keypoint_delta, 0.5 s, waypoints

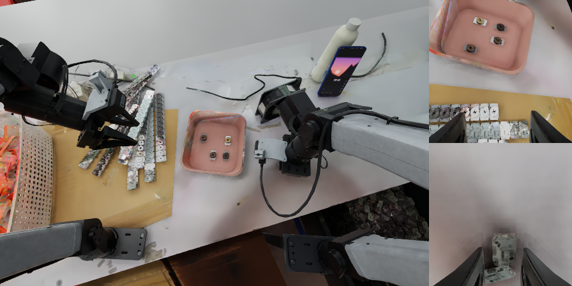R 193 533 157, 1 100 0, 16 0 99, 30. L -192 380 190, 71 71 -1, 13 -13 -98, 49. Camera 554, -2 92 39, 100 2 0

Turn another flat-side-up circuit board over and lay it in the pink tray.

R499506502499499494501500502 L501499499500501497498501506
